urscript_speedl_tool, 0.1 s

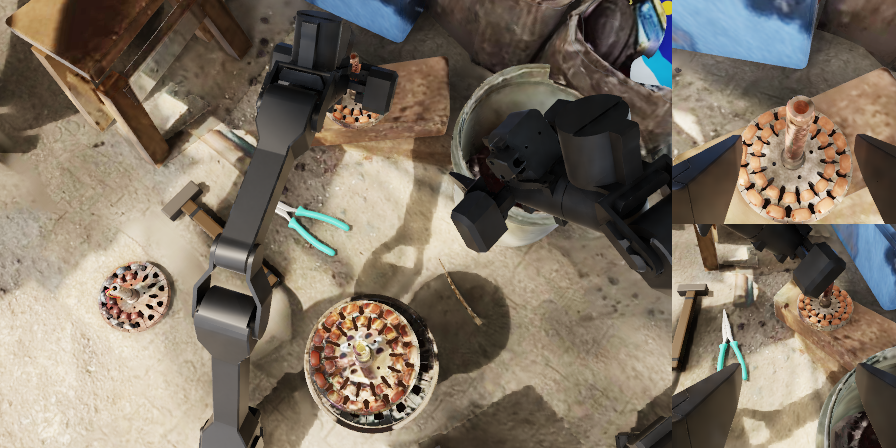R 117 621 271, -57 61 55, 70 1 72, 57. L -44 766 496, 23 69 68, 95 0 -32, 56. Camera 980, -7 95 30, 100 8 0

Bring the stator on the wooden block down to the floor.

speedl(in_tool([0.000, 0.000, 0.000, 0.00, 0.00, 0.00]), a=5) # right
rq_move(85) # right
speedl(in_tool([-0.009, 0.002, 0.061, 0.02, 0.02, -0.01]), a=5) # left
rq_move(87) # left
